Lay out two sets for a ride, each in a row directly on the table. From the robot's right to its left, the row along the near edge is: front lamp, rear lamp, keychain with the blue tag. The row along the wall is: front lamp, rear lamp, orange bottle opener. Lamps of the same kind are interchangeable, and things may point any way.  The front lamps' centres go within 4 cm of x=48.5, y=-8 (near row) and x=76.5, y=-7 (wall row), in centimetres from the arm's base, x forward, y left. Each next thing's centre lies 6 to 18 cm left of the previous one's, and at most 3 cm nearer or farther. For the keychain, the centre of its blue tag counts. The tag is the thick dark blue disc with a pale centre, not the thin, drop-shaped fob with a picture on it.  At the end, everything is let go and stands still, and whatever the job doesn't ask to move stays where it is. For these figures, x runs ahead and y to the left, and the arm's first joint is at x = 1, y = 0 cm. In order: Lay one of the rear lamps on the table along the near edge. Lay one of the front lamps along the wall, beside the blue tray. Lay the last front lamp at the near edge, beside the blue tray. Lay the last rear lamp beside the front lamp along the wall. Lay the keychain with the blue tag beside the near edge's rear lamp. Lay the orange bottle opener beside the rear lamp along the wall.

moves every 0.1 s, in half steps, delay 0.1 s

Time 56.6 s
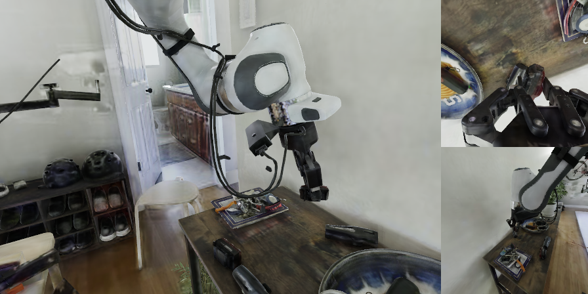C519 R549576377526597499503500600034e443451335

R543514567501464502490
R542532566501464502490
R541550564501462502490
R537546552501468502490
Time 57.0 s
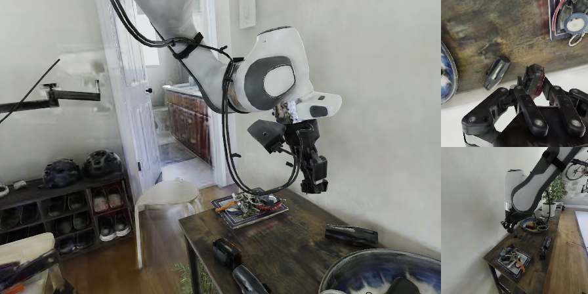C519 R552578387526597504484501599034e447455336

R533564537501478502490
R529572522502488499490
R525568516502492499490
R524564514503496498490
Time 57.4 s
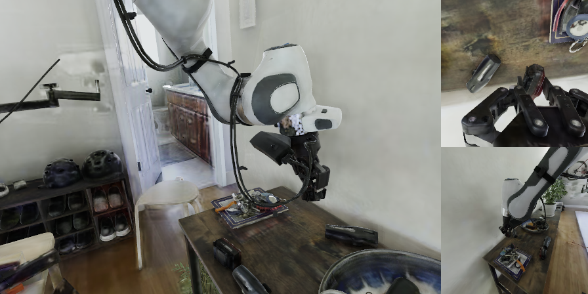C519 R553586391524597505474501596034e452462338

R526556513505496497490
R526546513504496495490
R526536513504496495490
R524530514504498495490
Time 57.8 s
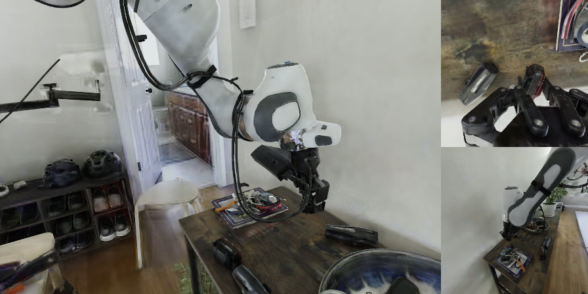C519 R553594391523597505473502596034e454467339

R525526511504498495490
R523524512504498495490
R523520512504498495490
R518516508504498495490
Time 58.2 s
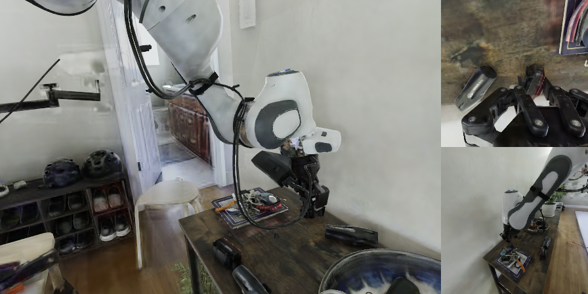C519 R553598391523597505473502596034e455469340

R515512503504498495490
R512508500504498495490
R512506500504498495490
R512506500504498495490
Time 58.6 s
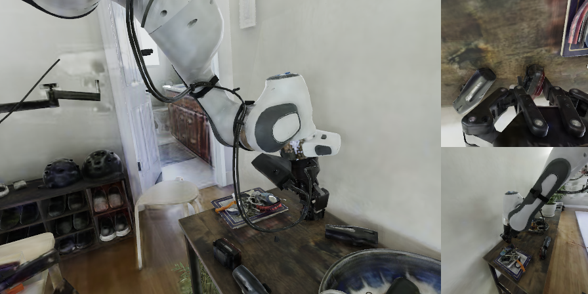C519 R554599391523597505473501596034e456470340

R512504500504498495490
R512504500504498495490
R512504500
R510504501
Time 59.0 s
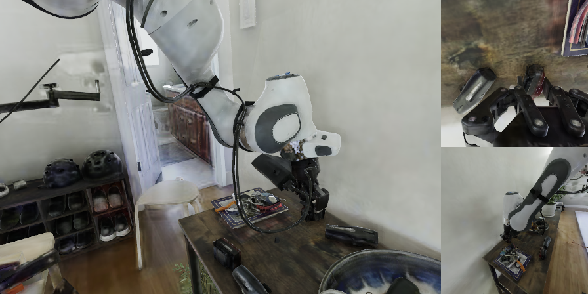C519 R554599391523597505473501596034e456470340

R507506500
R505504501
R502502503
hold
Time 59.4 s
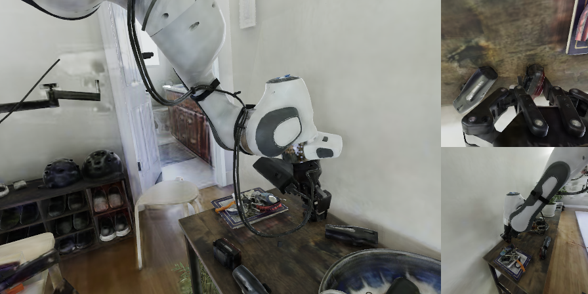C519 R555600391525597507472500596034e457471339

hold
hold
hold
hold
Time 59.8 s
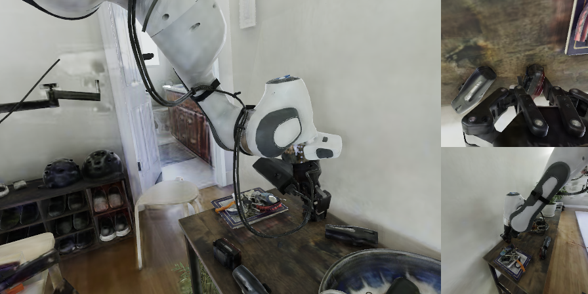C519 R555600391525597507472500596034e457471339

hold
R502498499500500500515
R502498499500500500515
R502498499500500500515
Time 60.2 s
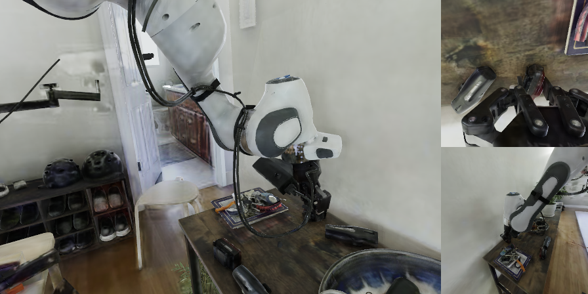C519 R555600391525597507472500596037e457471339

R502498499500500500508
R495474496
R490452494
R481416499499500503500
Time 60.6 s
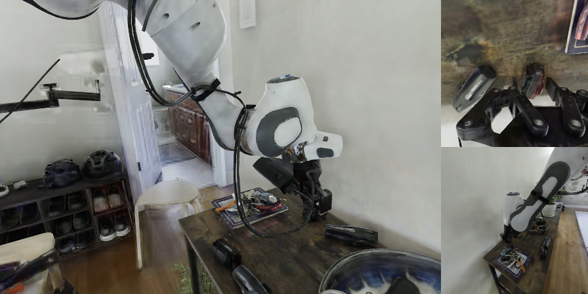C519 R555599392525596508472500596049e456470339

R471390503497498506500
R443400517493494516500
R421420532491490524500
R422452529492492523500
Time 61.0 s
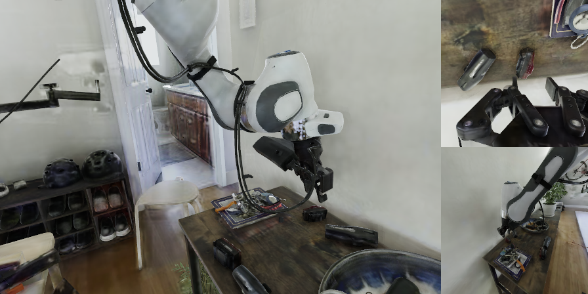C519 R555586394524597508470500595049e453464337

R423480531492492523500
R431498528493494520500
R437506527492494518500
R444504528494496517500
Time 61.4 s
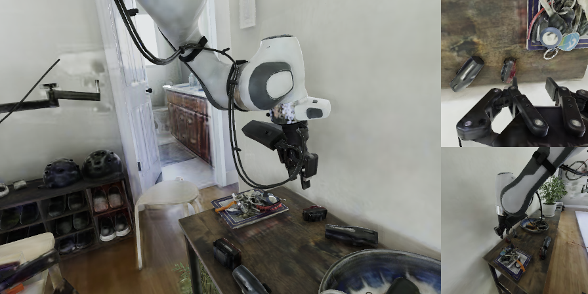C519 R546581400516599506465500594049e451460337

R453500527495496515500
R463498524496498514500
R468498521497498511500
R474500515497500511500
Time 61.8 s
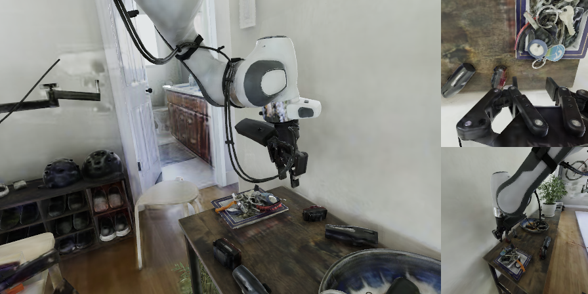C519 R541582403511599504463501593049e450460338

R478502517497500511500
R481502520498500508500
R484502525498500508500
R485506522500502507500
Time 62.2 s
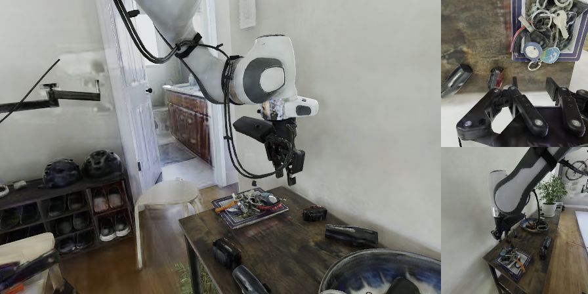C519 R539581405510599503461501592049e450460339

R488508519500502507500
R489510513500502507500
R490508510500504507500
R489508509500504507500
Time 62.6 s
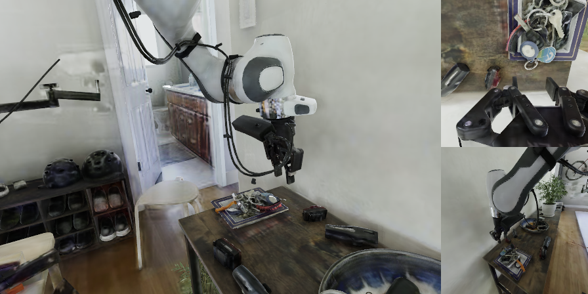C519 R539581406510599503461501592049e449461340

R489508509500504507500
R491506508499502505500
R496504505
hold
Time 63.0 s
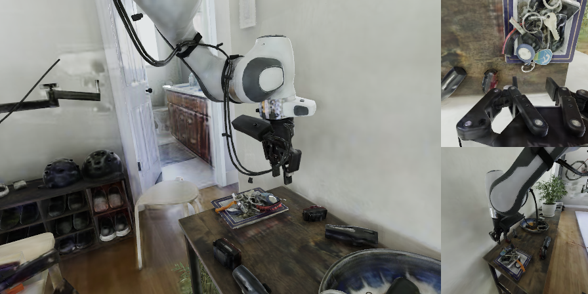C519 R537582408507600503462500593049e450461340

R502502496
R504500495
R502500496
hold
